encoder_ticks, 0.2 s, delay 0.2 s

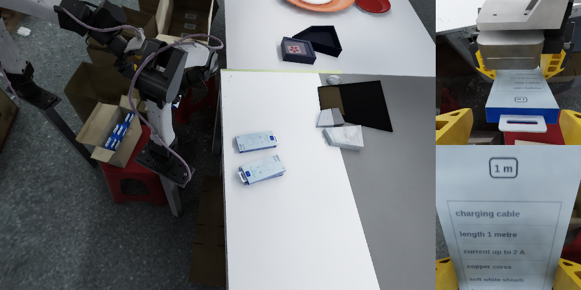R joints 2 95 61 -72 -45 -113, 224 -186 120, -22 70 -68, 95 30 0, 66. L joints -62 98 81 -28 7 8, 209 -119 206, 23 -67 -71, -95 -31 -1, 66. Camera -275 -604 865, 46 17 -87, 47 -88 7
2065,3134,2743,1225,1538,767,66,1343,3166,2970,1725,2131,2138,66

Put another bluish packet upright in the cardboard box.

2065,3134,2743,1225,1538,767,61,1343,3178,2952,1722,2134,2133,55
